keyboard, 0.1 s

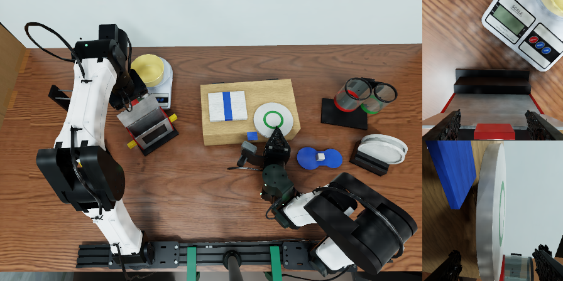R 173 689 268, 17 16 97, 2 -99 16, 49. L -251 632 365, -11 98 15, 81 0 59, 46. Camera 799, -3 94 35, 100 3 0

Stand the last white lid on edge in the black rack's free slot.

L> r5 s1 i1
